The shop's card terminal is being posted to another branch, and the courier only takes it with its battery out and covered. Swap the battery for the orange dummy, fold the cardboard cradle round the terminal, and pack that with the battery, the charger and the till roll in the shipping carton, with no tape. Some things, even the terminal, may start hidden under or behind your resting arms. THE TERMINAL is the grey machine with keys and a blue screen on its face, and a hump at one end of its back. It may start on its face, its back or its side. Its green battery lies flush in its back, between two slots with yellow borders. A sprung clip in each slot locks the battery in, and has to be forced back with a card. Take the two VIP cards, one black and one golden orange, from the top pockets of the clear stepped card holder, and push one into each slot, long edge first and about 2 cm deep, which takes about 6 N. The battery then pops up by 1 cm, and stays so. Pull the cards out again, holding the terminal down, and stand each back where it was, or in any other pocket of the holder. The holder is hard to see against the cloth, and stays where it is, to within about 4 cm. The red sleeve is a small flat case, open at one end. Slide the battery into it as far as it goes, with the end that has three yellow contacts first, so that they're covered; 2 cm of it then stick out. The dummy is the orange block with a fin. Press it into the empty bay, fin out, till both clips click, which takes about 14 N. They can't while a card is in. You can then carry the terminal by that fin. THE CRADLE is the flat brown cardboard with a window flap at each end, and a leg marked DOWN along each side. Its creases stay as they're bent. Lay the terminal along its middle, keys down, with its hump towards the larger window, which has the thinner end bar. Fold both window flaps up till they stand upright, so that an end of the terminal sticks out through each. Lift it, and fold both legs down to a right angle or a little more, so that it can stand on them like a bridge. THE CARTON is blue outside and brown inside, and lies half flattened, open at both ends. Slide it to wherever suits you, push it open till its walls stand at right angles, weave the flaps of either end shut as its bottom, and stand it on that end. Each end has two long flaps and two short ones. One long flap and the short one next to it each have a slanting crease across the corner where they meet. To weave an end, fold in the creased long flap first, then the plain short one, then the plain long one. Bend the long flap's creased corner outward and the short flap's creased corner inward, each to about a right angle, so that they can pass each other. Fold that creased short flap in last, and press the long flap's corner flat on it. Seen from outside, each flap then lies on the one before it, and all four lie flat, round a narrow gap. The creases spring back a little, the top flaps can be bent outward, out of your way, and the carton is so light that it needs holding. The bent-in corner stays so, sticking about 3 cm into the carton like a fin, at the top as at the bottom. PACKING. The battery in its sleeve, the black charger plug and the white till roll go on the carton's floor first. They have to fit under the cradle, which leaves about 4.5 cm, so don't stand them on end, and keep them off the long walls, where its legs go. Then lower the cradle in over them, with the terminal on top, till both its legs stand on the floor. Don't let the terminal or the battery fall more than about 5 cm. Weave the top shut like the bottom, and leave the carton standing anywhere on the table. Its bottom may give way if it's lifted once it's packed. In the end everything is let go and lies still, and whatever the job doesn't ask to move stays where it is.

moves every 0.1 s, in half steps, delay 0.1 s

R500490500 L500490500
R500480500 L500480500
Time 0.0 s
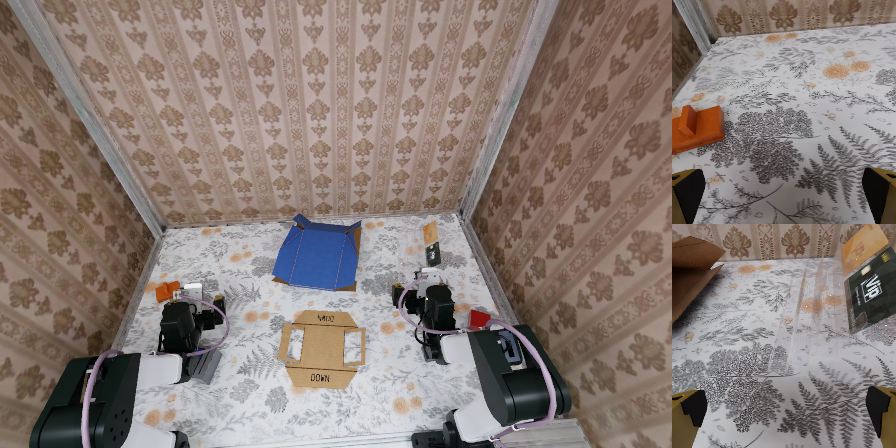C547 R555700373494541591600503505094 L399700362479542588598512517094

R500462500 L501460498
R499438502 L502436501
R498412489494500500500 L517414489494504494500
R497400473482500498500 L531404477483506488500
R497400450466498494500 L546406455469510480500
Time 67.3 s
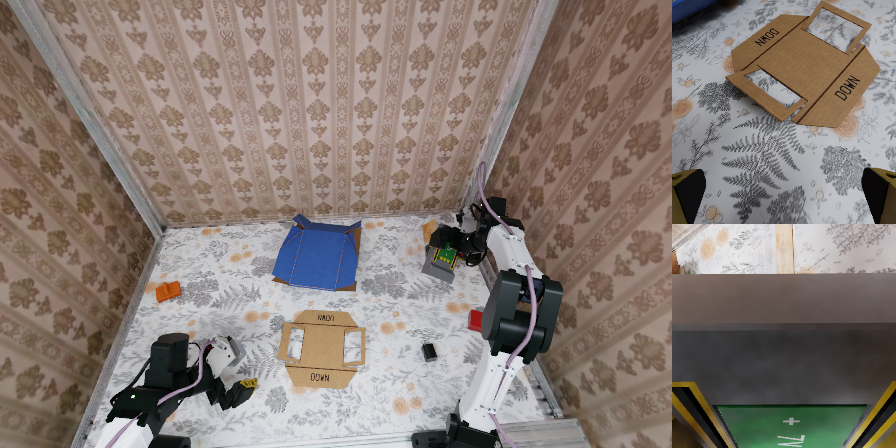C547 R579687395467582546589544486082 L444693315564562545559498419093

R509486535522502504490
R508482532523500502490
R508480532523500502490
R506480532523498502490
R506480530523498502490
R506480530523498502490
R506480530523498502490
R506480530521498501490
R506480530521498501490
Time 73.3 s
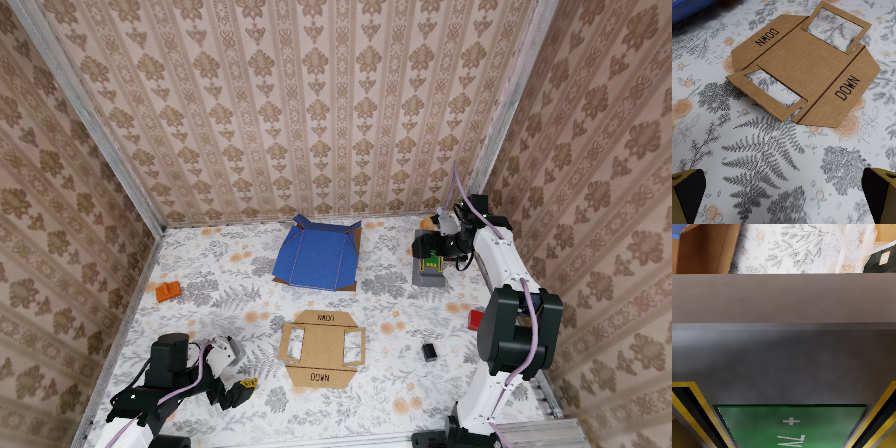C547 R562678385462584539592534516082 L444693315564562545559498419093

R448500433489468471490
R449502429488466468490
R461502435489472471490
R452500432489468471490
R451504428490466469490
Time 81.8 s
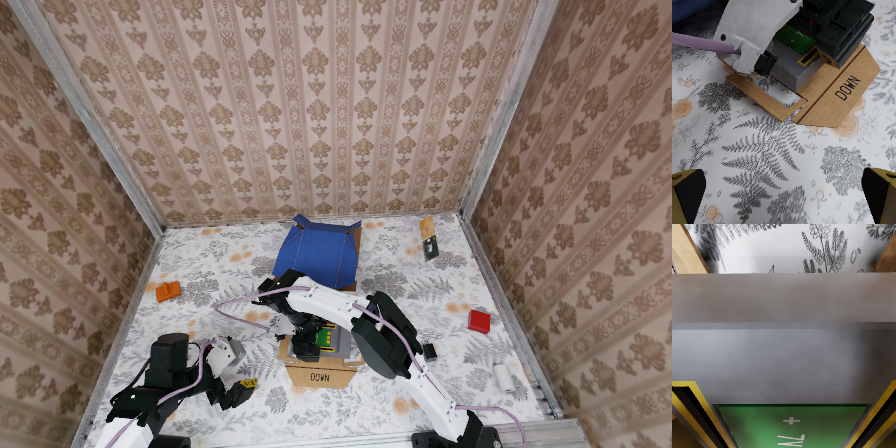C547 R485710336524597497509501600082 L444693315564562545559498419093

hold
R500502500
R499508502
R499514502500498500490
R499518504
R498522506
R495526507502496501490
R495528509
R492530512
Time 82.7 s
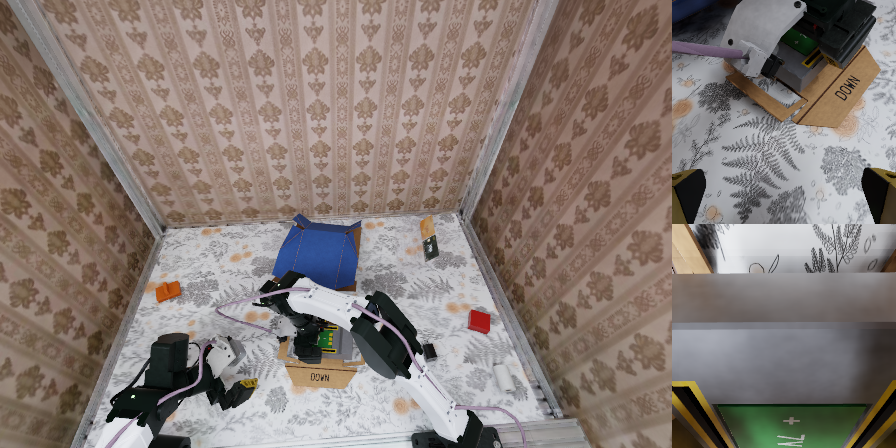C547 R487711335526596496508502600082 L444693315564562545559498419093

R490526511
R488522511
R488518511
R488516511
R488516511
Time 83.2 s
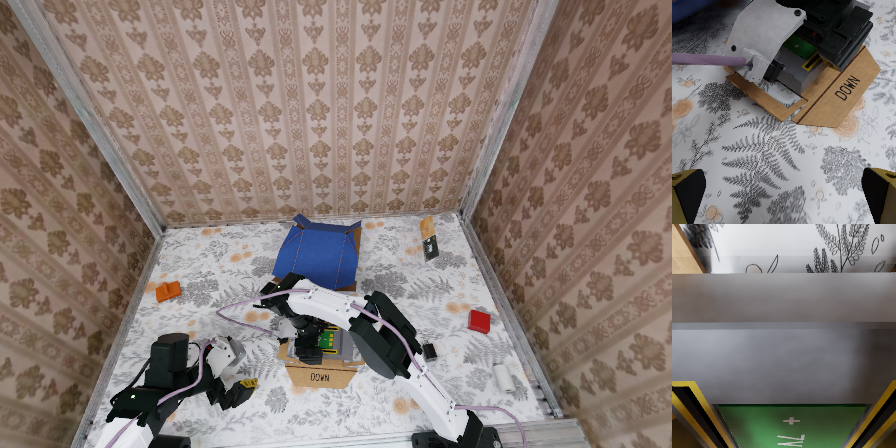C547 R487713335527596497508501600082 L444693315564562545559498419093

R488516511
R488516511
R488516511
R488514511
R488514511
R488514511
R488516511
R488516511
R488514511
R488514511
R488514511
R488514511
R488514511
R490512509
R493508508
R496502505
hold
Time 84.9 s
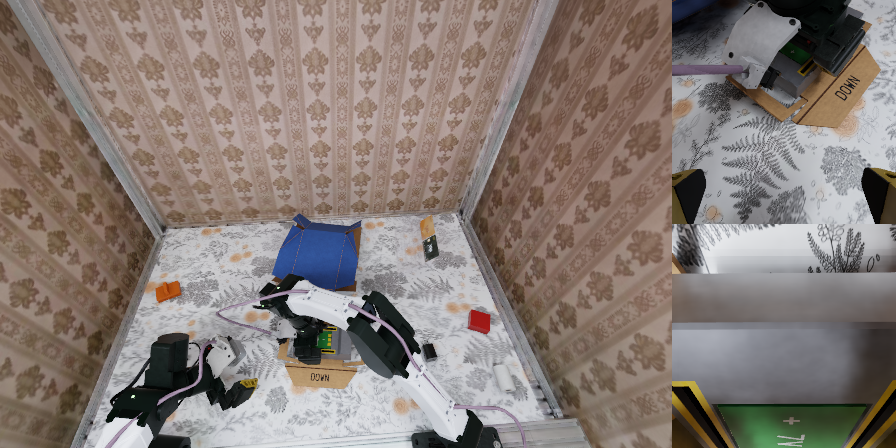C547 R486715336525597498507501600082 L444693315564562545559498419093

hold
hold
hold
hold
hold
hold
hold
hold
hold
R501500503
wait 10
R498502499
R500506500
R500508500
R499510502
R500512500
R502514501
R503514499
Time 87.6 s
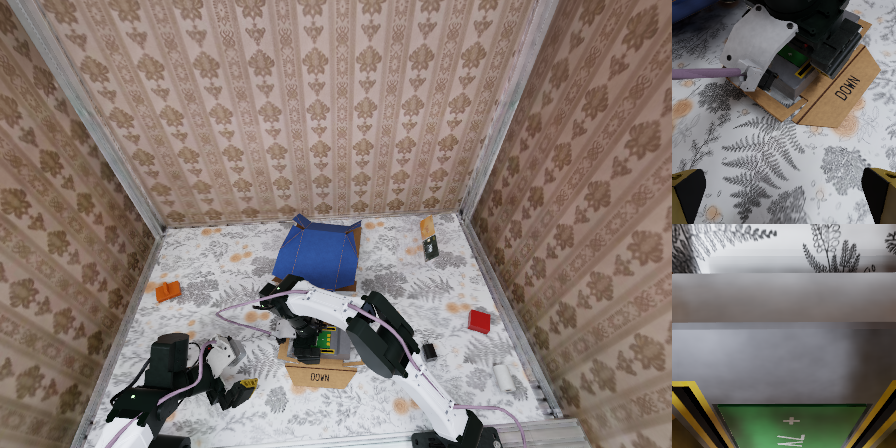C547 R485716337525597498507500600082 L444693315564562545559498419093

R503514499
R503514499
R503516499
R501514498
R500512500
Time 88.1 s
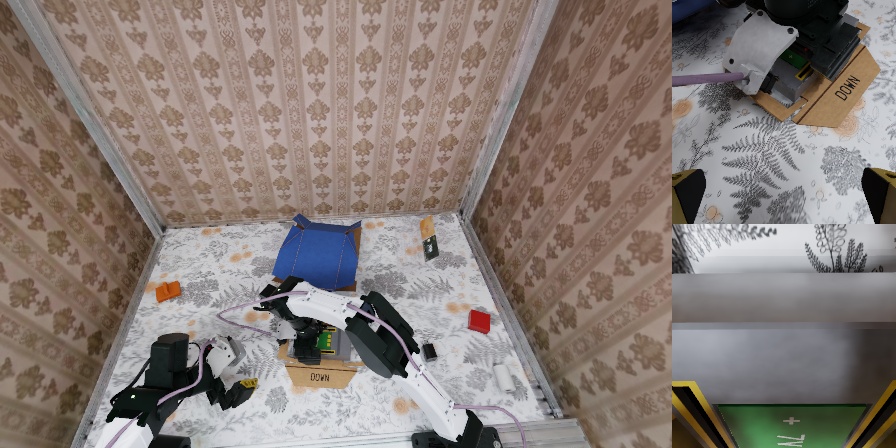C547 R485717337525597498506500600082 L444693315564562545559498419093

R500510500
R500510500
R500508500
R500508500
R500508500
R500508500
R500508500
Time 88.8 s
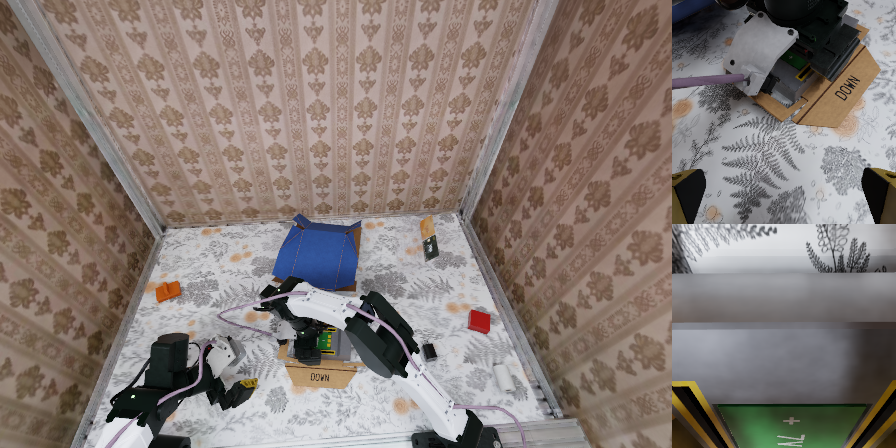C547 R485718337525597498506500600082 L444693315564562545559498419093

R500508500
R500506500
hold
hold
R498502499500500500514
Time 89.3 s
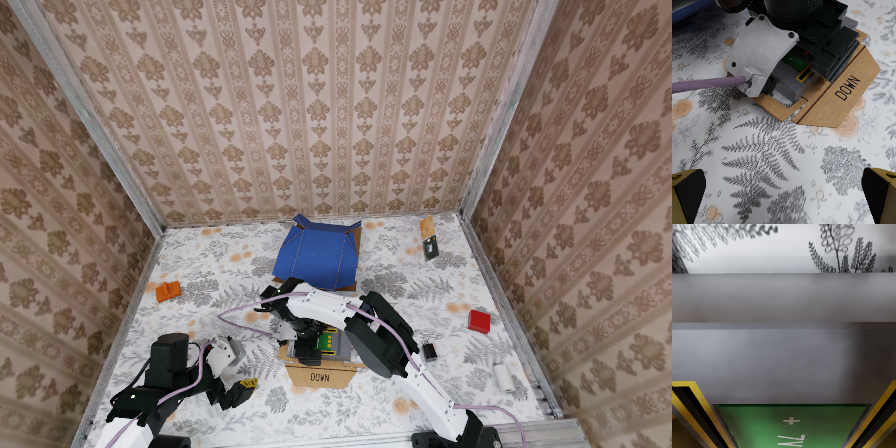C547 R486718336525597498506500600082 L444693315564562545559498419093

R497502501500500500513
R498502499500500500512
hold
hold
hold
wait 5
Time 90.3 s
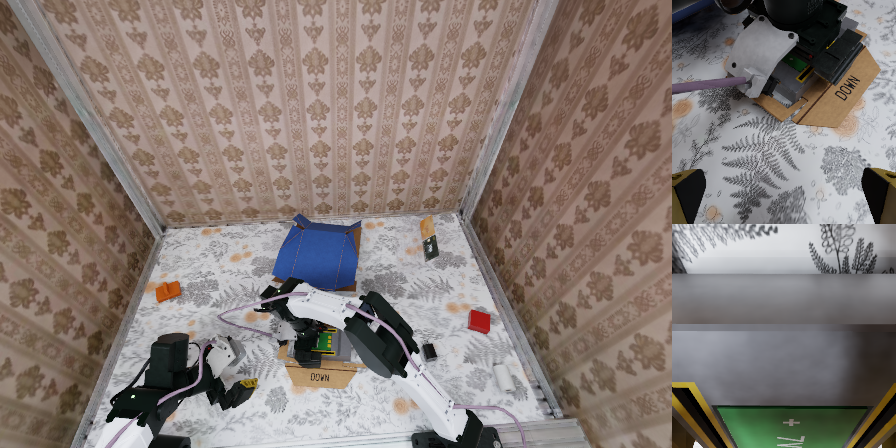C547 R486719336525597498506500600093 L444693315564562545559498419093

hold
hold
R499498502500500500460
R499498502500500500460
R499498502500500500460
R497498501500500500460
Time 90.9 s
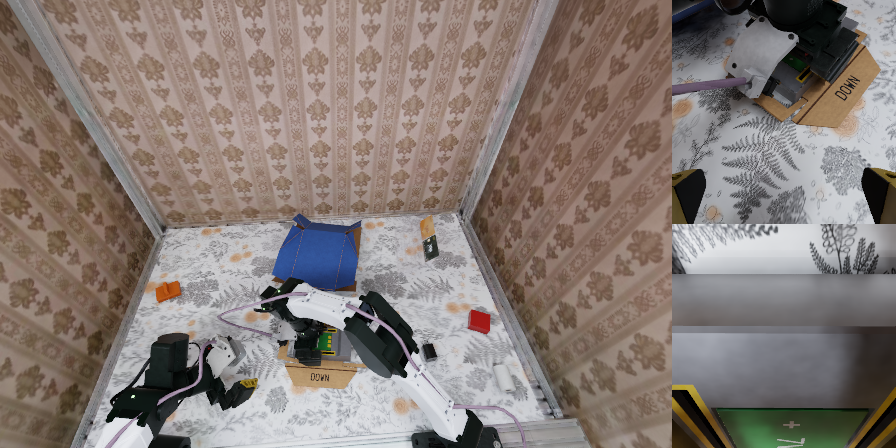C547 R486719336525597498506500600082 L444693315564562545559498419093

R497498501500500500460
hold
hold
hold
hold
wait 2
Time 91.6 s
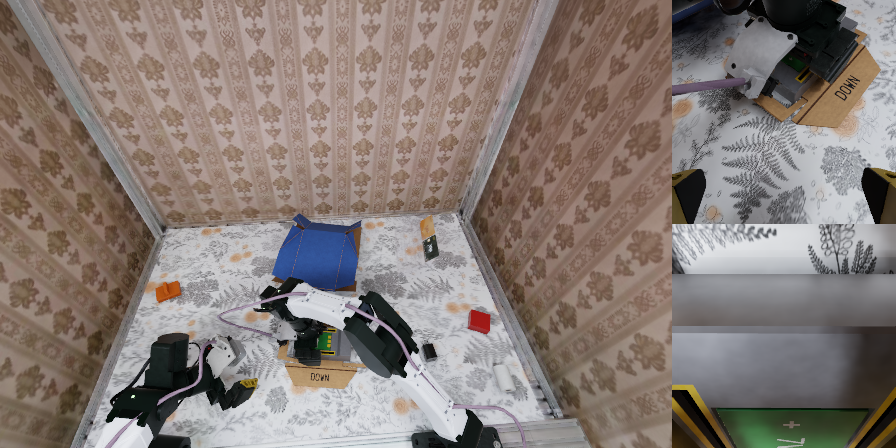C547 R485719337525597498506500600082 L444693315564562545559498419093

R500494500
R500490500
R500486500
R503480499
R503476499
R503472497
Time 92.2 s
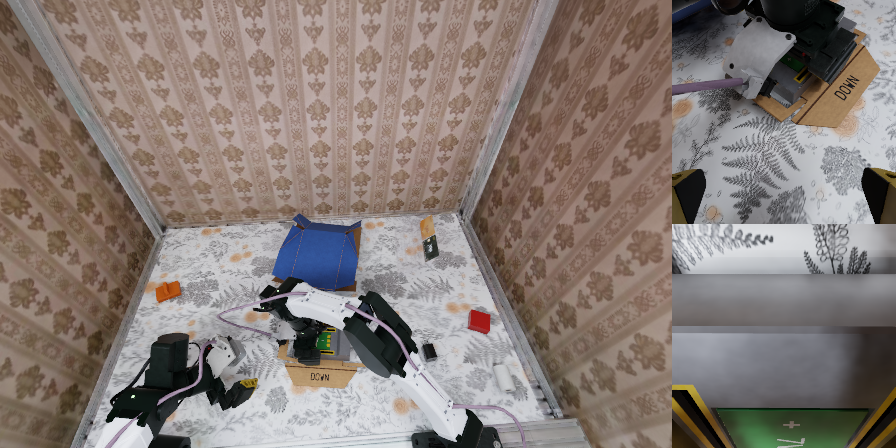C547 R485719337525597498506500600082 L444693315564562545559498419093

R506458496
R508446494
R527430495502506501490
R544418495504512506490
R572414494511522512490
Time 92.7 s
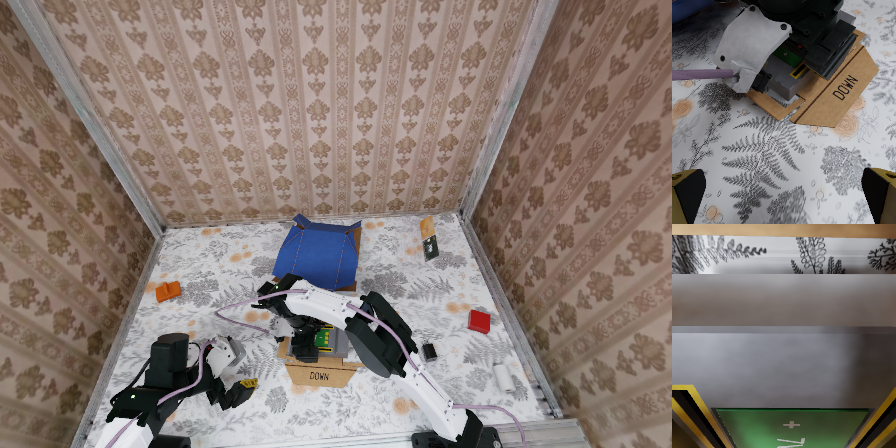C547 R484716338524597499506500600082 L444693315564562545559498419093

R587404501516530521490
R565412508519528524490
R554424515523530530490
R555440513525532530490
R549452507520528526490
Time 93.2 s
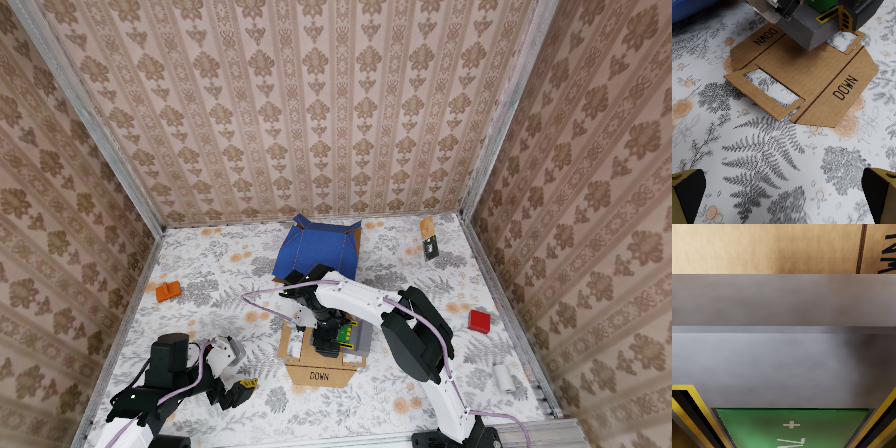C547 R500706337519598501521495598082 L444693315564562545559498419093

R551446512523530530490
R551442518528532533490
R543452511523528530490
R548448513525530530490
R550450516528532533490
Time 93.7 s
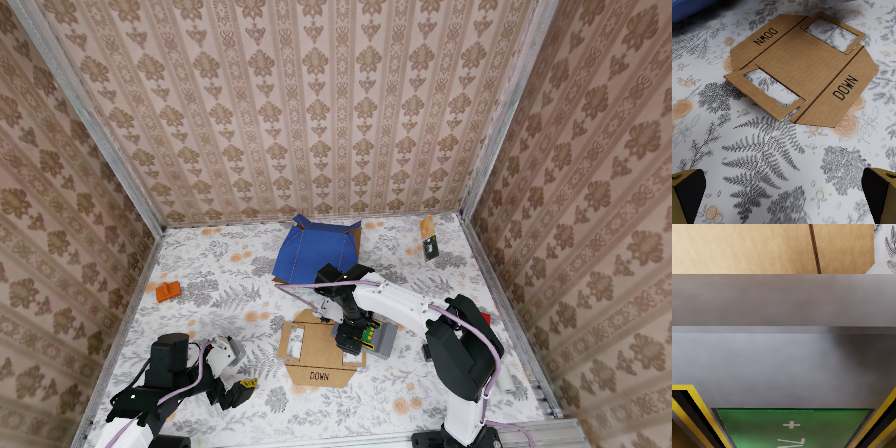C547 R513700338510599508538489592082 L444693315564562545559498419093

R543458511523526530490
R548452513525530532490
R550452516528530535490
R541462510523526531490
R545458512525526532490
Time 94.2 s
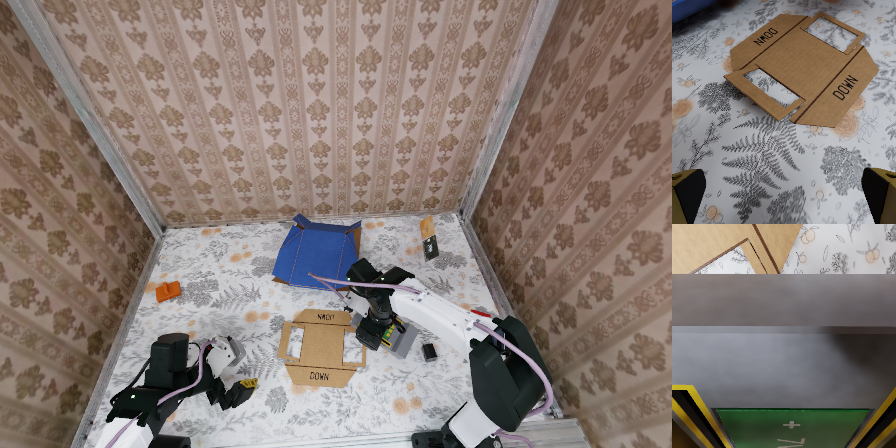C547 R525696340504599517554484583082 L444693315564562545559498419093

R544458514528528535490
R532464511525522532490
R541458515528526533490
R542456519532526537490
R533464516528522533490
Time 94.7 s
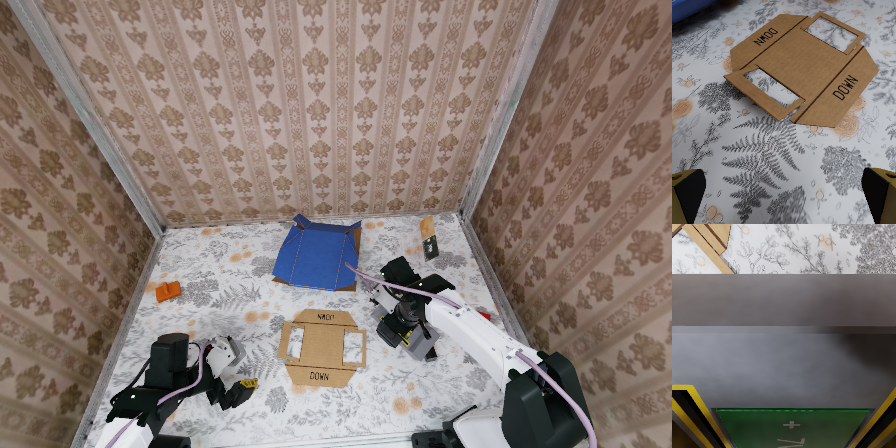C547 R539693340498597525569483570082 L444693315564562545559498419093

R538460518531522532490
R541458523535522534490
R531464521532516530490
R538458524534518529490
R541458527538518531490
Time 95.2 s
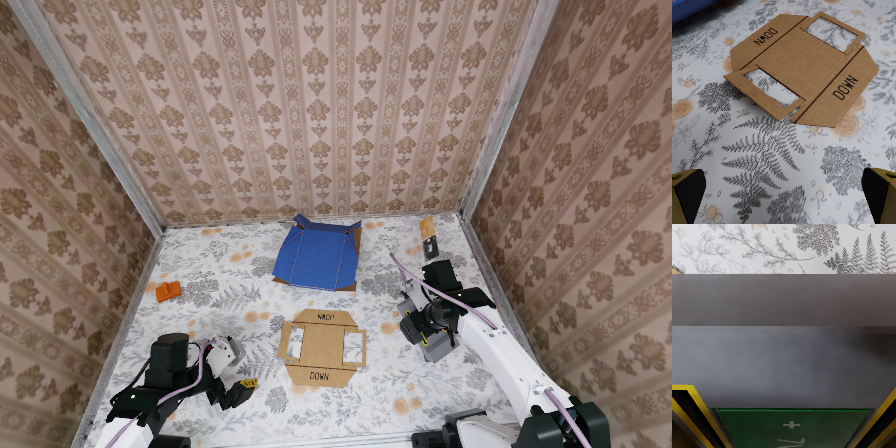C547 R554690340493594535586487550082 L444693315564562545559498419093

R531462526537512528490
R531460526537512526490
R523458530538508524490
R527458531538510524490
R515460529538504518490
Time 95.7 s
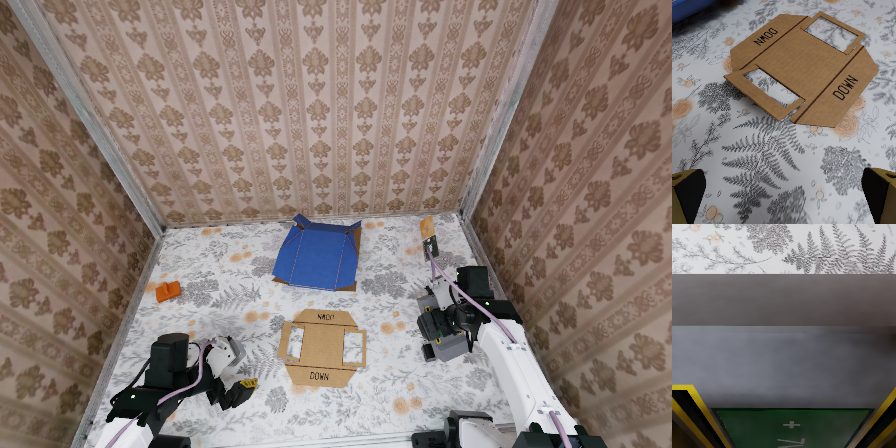C547 R565689341490590543594494534082 L444693315564562545559498419093

R506460530537500515490
R503460529537498515490
R508460531536500513490
R506460530535500510490
R503460529535498510490
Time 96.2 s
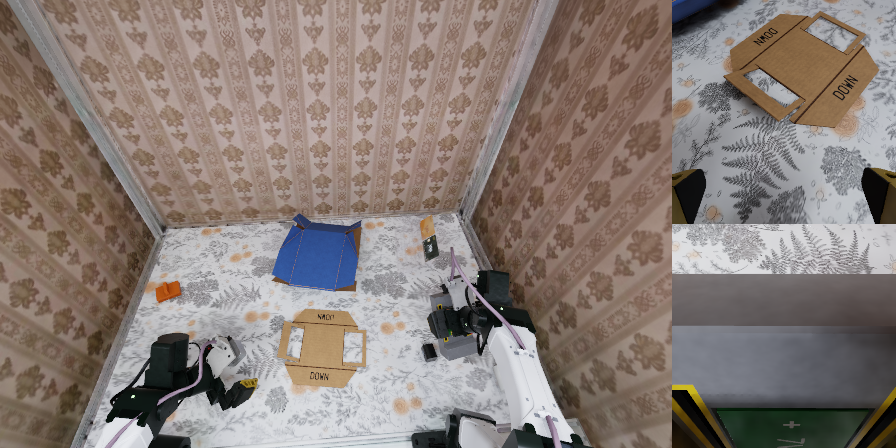C547 R571689341489587548597499525082 L444693315564562545559498419093

R497460527533496508490
R499462527533496508490
R499462527534496506490
R501462528534496506490
R497462527532494505490
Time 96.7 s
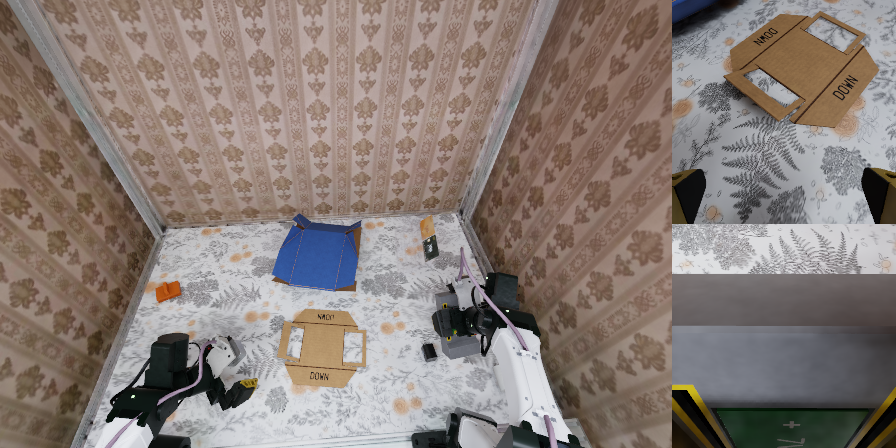C547 R574689342488585551598501521082 L444693315564562545559498419093

R492458527533492503490
R489458526531492503490
R489460526531492503490
R489460526531492503490
R489460526531492503490
R489460524529492502490
